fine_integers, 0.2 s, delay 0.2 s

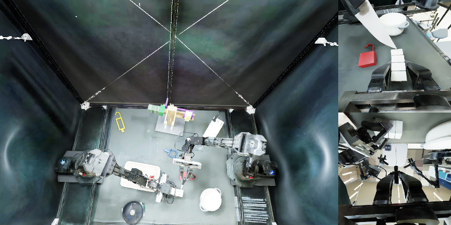R -89 -87 161, -91 16 -38, -14 -99 -7, 10. L -137 -53 21, -21 -84 -50, -97 24 0, 36. Camera -205 21 1227, 44 -2 -90, 1 -100 3
-8892,-8696,16058,-25039,1198,16610,1018,-13747,-5345,2131,13547,-17273,7821,3604

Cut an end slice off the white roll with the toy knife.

-9944,-8171,15178,-24997,2460,16955,0,-13757,-5348,2150,13545,-17277,7822,3166
